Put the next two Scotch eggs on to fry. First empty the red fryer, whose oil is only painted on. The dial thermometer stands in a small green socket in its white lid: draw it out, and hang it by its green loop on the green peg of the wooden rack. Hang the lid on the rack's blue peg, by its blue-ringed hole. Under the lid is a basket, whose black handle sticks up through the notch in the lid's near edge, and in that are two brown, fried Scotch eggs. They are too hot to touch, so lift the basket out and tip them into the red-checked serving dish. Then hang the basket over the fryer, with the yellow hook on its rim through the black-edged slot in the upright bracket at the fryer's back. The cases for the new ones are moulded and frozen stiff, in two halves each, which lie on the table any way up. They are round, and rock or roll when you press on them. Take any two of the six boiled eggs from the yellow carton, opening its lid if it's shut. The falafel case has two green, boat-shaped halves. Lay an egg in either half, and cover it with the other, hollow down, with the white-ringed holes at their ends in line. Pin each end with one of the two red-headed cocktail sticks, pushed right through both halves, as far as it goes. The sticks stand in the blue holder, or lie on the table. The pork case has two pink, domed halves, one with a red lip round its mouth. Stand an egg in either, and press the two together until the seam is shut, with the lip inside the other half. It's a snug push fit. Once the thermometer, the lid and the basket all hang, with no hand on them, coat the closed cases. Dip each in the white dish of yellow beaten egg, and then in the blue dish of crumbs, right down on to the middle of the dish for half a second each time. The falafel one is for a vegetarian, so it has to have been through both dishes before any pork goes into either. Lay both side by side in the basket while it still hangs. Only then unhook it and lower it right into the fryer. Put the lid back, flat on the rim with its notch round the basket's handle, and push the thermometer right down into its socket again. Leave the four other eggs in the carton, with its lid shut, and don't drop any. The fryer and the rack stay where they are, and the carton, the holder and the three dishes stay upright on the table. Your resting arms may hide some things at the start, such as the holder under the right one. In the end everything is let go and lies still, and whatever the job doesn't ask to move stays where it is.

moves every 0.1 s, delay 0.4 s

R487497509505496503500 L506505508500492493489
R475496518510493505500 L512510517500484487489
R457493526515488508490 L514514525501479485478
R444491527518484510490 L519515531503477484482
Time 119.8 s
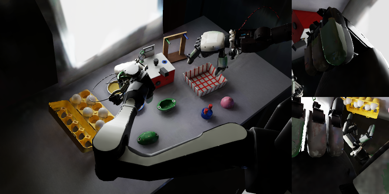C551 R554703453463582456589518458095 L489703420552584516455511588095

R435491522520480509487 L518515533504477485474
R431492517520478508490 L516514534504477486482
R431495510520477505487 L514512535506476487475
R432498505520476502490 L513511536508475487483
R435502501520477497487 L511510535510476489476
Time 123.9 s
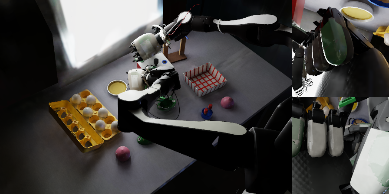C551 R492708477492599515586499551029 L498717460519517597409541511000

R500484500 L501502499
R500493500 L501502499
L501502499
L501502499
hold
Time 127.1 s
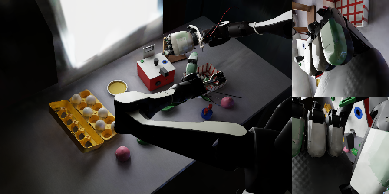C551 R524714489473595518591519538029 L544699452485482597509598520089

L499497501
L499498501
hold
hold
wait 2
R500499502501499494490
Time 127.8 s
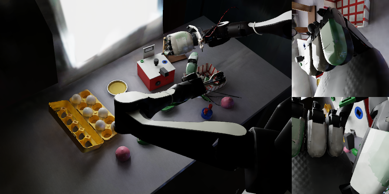C551 R523714489473595518591519538028 L544698452485481597508597521089

R499499503502498488490
R496495506504498487490
R493493507504498487490
R492494508503498492490
R490494509502499498490
R492497508
R495500508
R496503507
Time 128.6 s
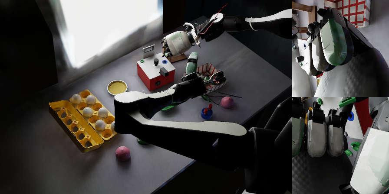C551 R524715491494598521591496542028 L544698452485481597508597521089

R496504507
R498504504
R499502501
hold
hold
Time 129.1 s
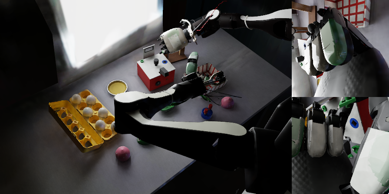C551 R522714495494597521591496542028 L544698452485481597508597521089

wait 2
R500501500500500499522
R500501500500500499522
R499500500500500500518
R500500500500500500511
R500500500500500500508
R500500500500500500506
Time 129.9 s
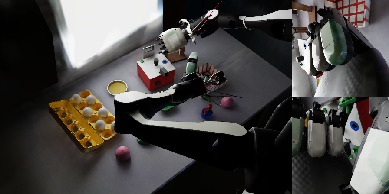C551 R521715495494597522591496542033 L544698452485481597508597521089

R500499500500500500505
R500499501500500500505
hold
R502488496 L494501494501505508500
R503476491 L489502489502510516500
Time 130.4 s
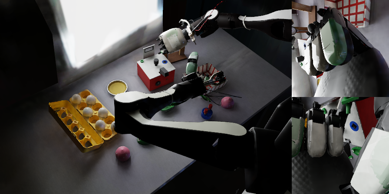C551 R521715495494597522591496542039 L544698452485481597508597521089

R499471485492505504500 L482502484502512522500
R495473482484511506500 L476504481502512525500
R492484485480514506500 L475504480503512525496
R489492486478515506500 L476504480503513525500
R488498487477515505500 L477504480502513526500
R488499486478515505500 L477503481503513525500
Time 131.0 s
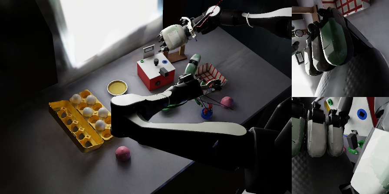C551 R521707489493599509593503536040 L542698447511476596485596525089

R487500484477515505500 L477503480503513525500
R488501484477515505500 L478503480503513525500
R489502485478515505500 L479503480503514525494
R489503484478514504500 L480503480503514525494
R492503487483511502500 L479503480503514525494
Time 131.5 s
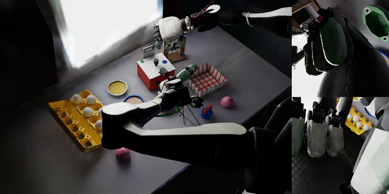C551 R515704482480594472597522504040 L533700438546484588453579539089

R494503490488508502500 L480503480503514525500
R497502494494504501500 L480502480503514525495
R500503497 L481502480502514525500
L484502483502512521500
L487502486502509516500
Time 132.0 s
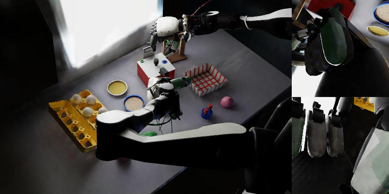C551 R510704476463577448593527474040 L524702429570506571436550559083

L493502491500505508500
L497501496
hold
hold
hold
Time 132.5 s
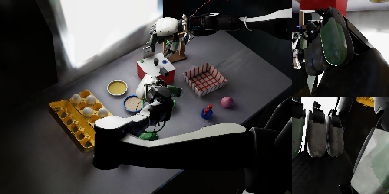C551 R510704476463577447593526473040 L518703422577528557436526573080

hold
R497507497
R495515495
R494521492
R493524490
R494520493
R495516494499499500500
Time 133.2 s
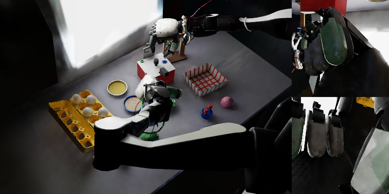C551 R509706474463577448593526473040 L518703422577528557437526573080

R497508496499499500460
R499503499500499500460
R500500502500500500472
R501500503500500500486
R500499503500501500486
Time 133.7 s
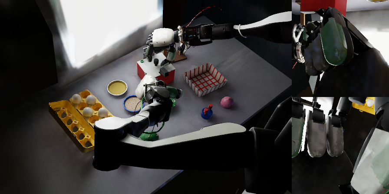C551 R506715471464576446593525474030 L518703422577528557437526573080

R500499502500501500486
R500493502
R501487502
R501478504
R501470504
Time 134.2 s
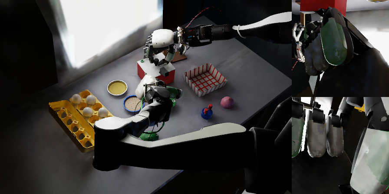C551 R506715471464576446593525474018 L518703422577528557437526573080

R501469504
R501472504
R501483504
R501491504
R501497503
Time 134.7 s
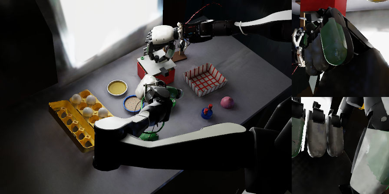C551 R506707470465576446593524474018 L518703422577528557437526573080

R501498503
R501498503
R501498502
R501498502
R501498502
R501498503
R501498503
R501498503
R501498503
R501498503
R501498502
R501498502
R500499501
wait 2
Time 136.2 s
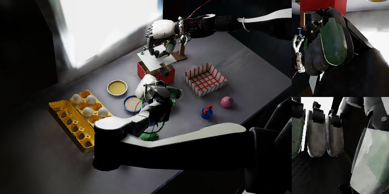C551 R507703471464577447593525474018 L518703422577528557437526573080

hold
R506494502507495498490 L489509495500504510500
R512488504514490496490 L478518490499507521500
R517480507518487495490 L470523486497510527494
R519476507520485494490 L465523485497511529494
R520474508522484494490 L463521484497512530494
R521473507523483494490 L463520483496512530500
R523477506523482493490 L464516484496513530500
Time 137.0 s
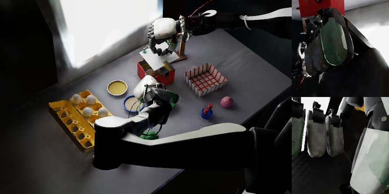C551 R511700473475587457597522488018 L513708418574547548440513579078

R524481505523482493490 L464514484496513530500
R524490507523483492490 L465511485497514529495
R525496508523483492490 L466509485496515528495
R526505507523483491490 L467507485495516528494
R527511507523484491490 L468505486495516528500
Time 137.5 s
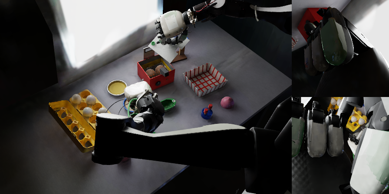C551 R521691477496600492597505523018 L496718410548583529461491592073

R527518506523483491490 L470503486496516528500
R527525504522483490490 L472502487496517527500
R528532504522484489490 L475500488495518527495
R528536504522483490490 L476499489495519526495
R529540504523483490490 L482498491496517522495
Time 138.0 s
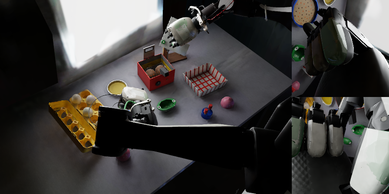C551 R532692482506593536585476547018 L481721404508599514496486599067

R531541506523485490490 L485498492496514519500
R525540513519488491490 L492498496498508510500
R518539519515490492490 L496499498499502502500
R507528520508495495490 L498500500
R500519520502500498490
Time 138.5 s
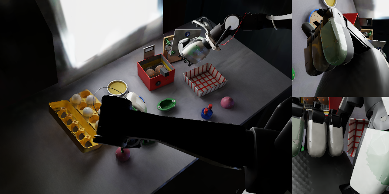C551 R543708485502568573562442552018 L471720399470595510530499595061

R495509511
R496504504
R498502500
hold
hold
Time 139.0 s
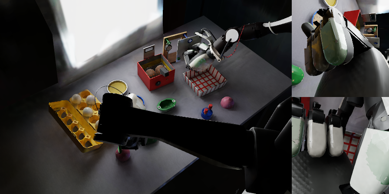C551 R547718493500558582553431549018 L470720398468594510532500595061

hold
R500502504501499500490
R500503508502499500490
R500503510
R498501510
R496501509
R496502508
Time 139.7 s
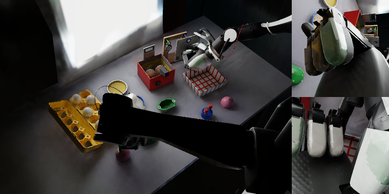C551 R546719494498557582553431549018 L470720399468594510532500595061

R495502508
R496502508
R496503508
R496503508
R497502504
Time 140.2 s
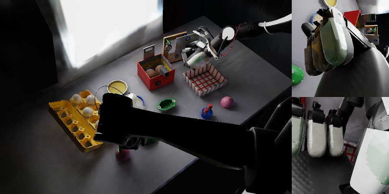C551 R546720498499556583553430548018 L470720399468594510532500595061

R498501501
hold
hold
hold
hold
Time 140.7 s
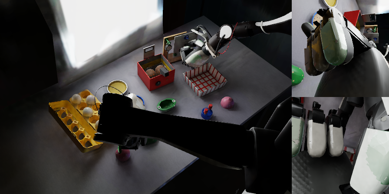C551 R544721501499556583553430548018 L470720399468594510532500595061

R500500500500500501532
R500500500500500501532
R501501500501500500522
R501501501501500500515
R501501500500500500510
R501501499500500499507
R501501499500500499506
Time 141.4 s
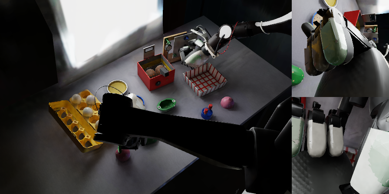C551 R544721501498556583554431548034 L470720399468594510532500595061

R500501499500499500505
R500501499500500500505
R503493487499500500505
R504486474
R492478461491504505500
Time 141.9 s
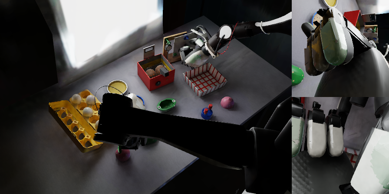C551 R544721501498556583553430548039 L470720399468594510532500595061

R481474456484508509500
R468468453479510512500
R461468451475510513500
R457472449473509513500
R456478447473509513500
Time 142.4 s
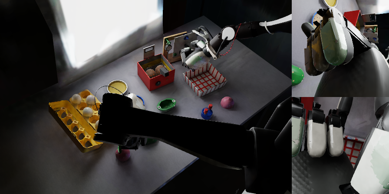C551 R542715490502565576560438551040 L470720399468594510532500595061

R458487448474509512500
R461494451475510511500
R470499462480509508500
R478501471485507506500
R489502484492503502500
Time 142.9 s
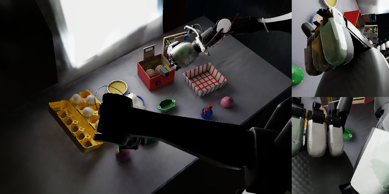C551 R525704467498593537581480555040 L470720399468594510532500595061

R497502493
R500501498
hold
hold
R499513500
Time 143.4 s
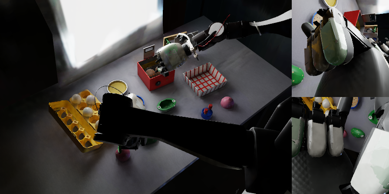C551 R516704456492598515588500548040 L470720399468594510532500595061

R499526502
R500533502
R501533503
R501520502500501499460
R501509500500500499460
R501503499500500500474
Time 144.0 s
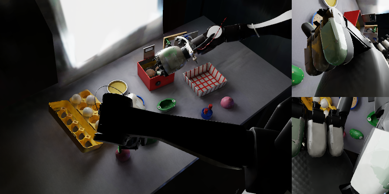C551 R515710456491598515587500549040 L470720399468594510532500595061

R500501500500500500487
R500501500500500500487
R500500500500500500487
R500492500
R500484500
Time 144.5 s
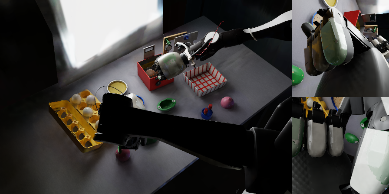C551 R515715456492598515587500549018 L470720399468594510532500595061

R499469501
R499459501
R498453502
R498452502
R499459502
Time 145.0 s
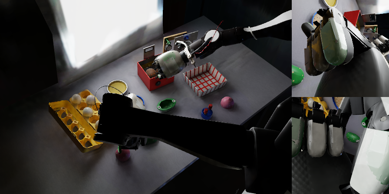C551 R515711456494599514588499548018 L470720399468594510532500595061

R499466501
R500480501
R500491500
R501498500
hold
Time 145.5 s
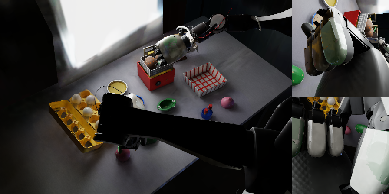C551 R515692456493599515588500548018 L470720399468594510532500595061

hold
hold
hold
hold
hold
